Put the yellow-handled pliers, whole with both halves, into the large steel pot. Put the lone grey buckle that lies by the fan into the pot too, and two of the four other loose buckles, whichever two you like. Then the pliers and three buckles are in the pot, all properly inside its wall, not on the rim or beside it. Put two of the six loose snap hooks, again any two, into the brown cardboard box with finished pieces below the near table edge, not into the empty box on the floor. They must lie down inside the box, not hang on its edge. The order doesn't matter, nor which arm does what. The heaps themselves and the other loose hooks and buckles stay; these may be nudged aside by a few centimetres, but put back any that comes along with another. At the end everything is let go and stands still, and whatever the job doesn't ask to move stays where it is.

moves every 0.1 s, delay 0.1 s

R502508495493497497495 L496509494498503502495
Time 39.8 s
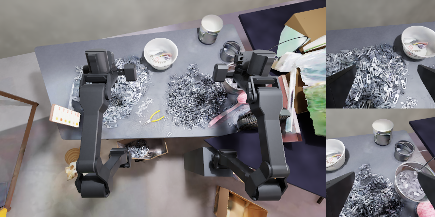C571 R568642346501561579600501498087 L451646346497566575600499504086

R505517491487494495495 L493518488497507505495
R510533481474488490490 L486535476491513511485
R512546474464483486491 L480548466486517516490
R514553469457480483486 L476557460480524517480
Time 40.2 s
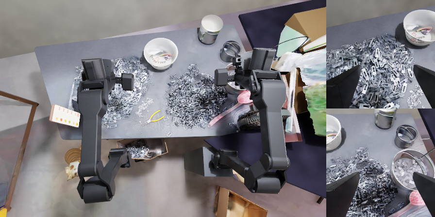C571 R571651341499579561599493511070 L446656340499572569599509492067

R515555468455480483493 L477560458475529515491
R517554467455480482483 L477560457474536509477
R517553467455479482495 L477560457474540504494
R518551469459481484484 L478558458483542496480
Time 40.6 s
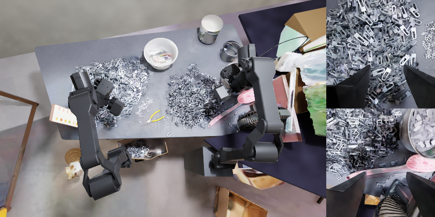C571 R576673327511599503589489545047 L436680323510591539583514446038

R518550469464484486500 L480557458491541490495
R517547470476490491492 L485549461499535488488
R517544472487494495505 L491542463503532490500
R517541475496498498500 L497531473502523494500
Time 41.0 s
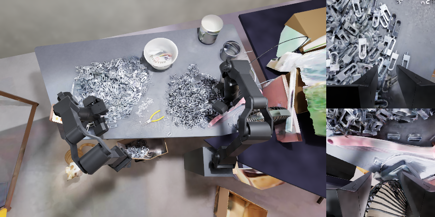C571 R583692315529589466577499564036 L429701306536592517543499410021

R517539475 L501524480499516498500
R513531479 L501513492499507500500
R510524485 L501506497500503500500
R505513493
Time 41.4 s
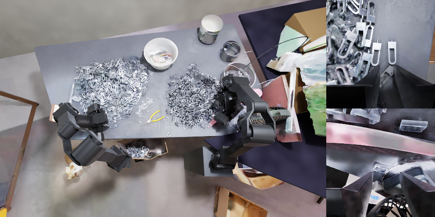C571 R589707306531588465576500565037 L429710299542590510525499403019

R502507497
R500502499
hold
hold
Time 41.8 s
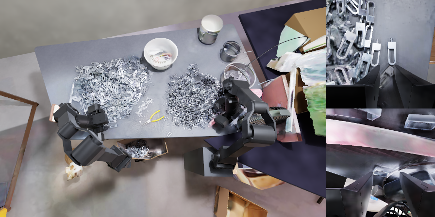C571 R590709304531588465576499565037 L429710299542590510525499403019

hold
R500501498 L502500499
R500501497 L503500498
R500501497499500500500 L503500498
R500501497 L504501498
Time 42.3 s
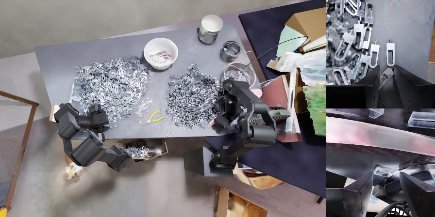C571 R590709304531588465576500565037 L430710299542590510525499403019

R500501497499500499500 L504501499
R500501496 L504500498
R500501497499500499500 L504500498
R500501497 L504501498
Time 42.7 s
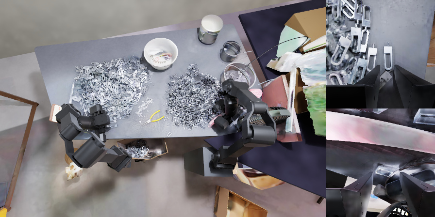C571 R590710302531588463576500565037 L432710298542590510525499403019

L503500499
R500502498 L501501500
R500503499 L501503501
R502504498 L502504501
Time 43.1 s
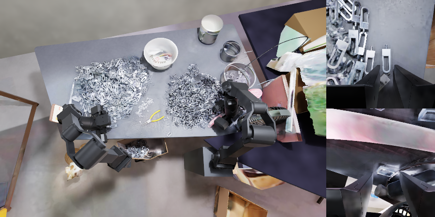C571 R590710302532587463576500565037 L433710298542590510525499403019

R502504498 L502504500
R502504498 L502504500
R501504498 L502504500
R501504498 L502504500
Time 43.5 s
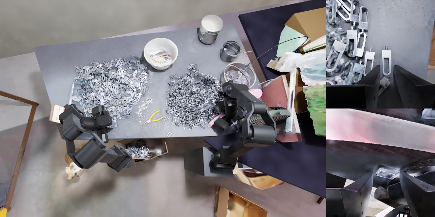C571 R591712301532587463576500565037 L433712298542590510525499403019

R501504498 L502504500
R500500500 L500500500
R500500500500500500500 L500500500
R500500500
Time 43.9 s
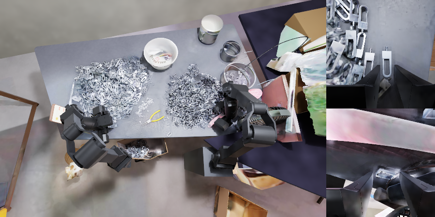C571 R591712301532587463576499565037 L434713298542590510525499403019

R499499500
R499498500 L500499500
L499499500
L499499500
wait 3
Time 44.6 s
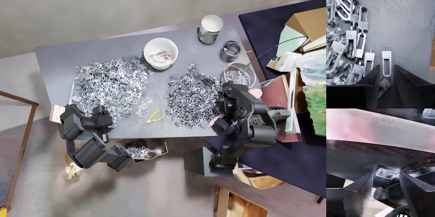C571 R591712301532587464576499565037 L434712298542590510525499403019

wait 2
R500500500500500500464 L500500500500500500481
R500499500500500500464 L499500500500500500481
R500500500500500500477 L500500500500500500491
R500500501500500500479 L500500500500500500492
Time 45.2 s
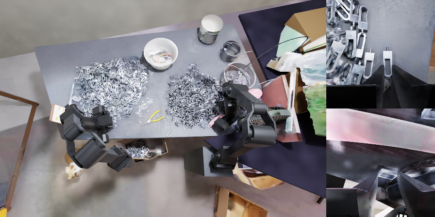C571 R591712301532588464576499565023 L434712298542590510525499403009

R500500499500500500479 L500500500500500500492
R500500500500500500479
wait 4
R499495502 L501495500
R497491504 L501489501
R492481512501496502490 L507480504501508503492
R487473518501492504490 L514473507502515507492
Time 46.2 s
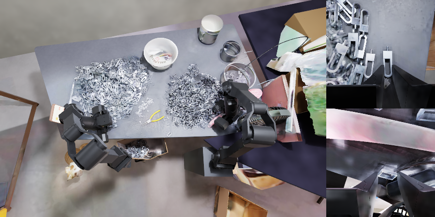C571 R590709303532588464576499565023 L434709298542590509523499403009

R482465528503484508490 L531476511504528512492
R480462535504478511490 L543482514505538516492
R483462541504474513490 L552489514505544519492
R486465545504473513490 L554493513506545520492
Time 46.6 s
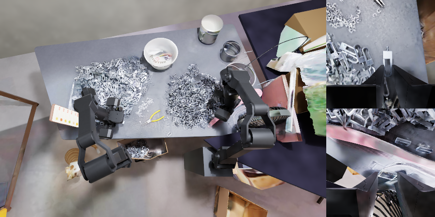C571 R583696315528593475558504581023 L448701303527596499480505402009

R498473551504472514490 L554497507506545518492
R509479557505472514490 L552497502506543516492
R519485561505473514490 L544499484504539511492
R521487564505473514490 L537501470503535507492
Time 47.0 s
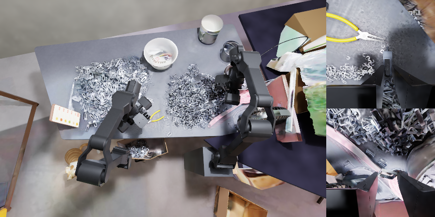C571 R584686336516598490522507597023 L469699304503600499426501432009

R521494558505475512490 L531503456501532503492
R520498552506477510490 L529502451500530501492
R512512535503484507490 L528503450500529500492
R507524520499491505490 L527505451500528500492
